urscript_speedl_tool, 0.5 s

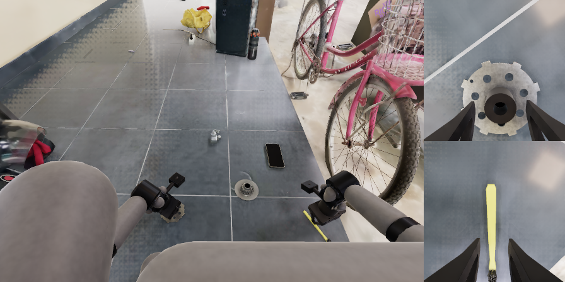R 380 734 322, 1 100 1, 93 -1 38, 28. L -151 732 370, 19 94 27, 82 0 -57, 50. Base. Camera 769, 0 72 70, 100 0 0

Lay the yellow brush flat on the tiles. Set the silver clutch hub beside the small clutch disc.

speedl(in_tool([0.002, 0.004, 0.025, 0.00, -0.01, 0.00]), a=5) # right
rq_move(175) # right
speedl(in_tool([-0.007, -0.001, 0.021, 0.00, 0.00, 0.00]), a=5) # left
rq_move(112) # left
set_base([0.000, 0.000, 0.000])
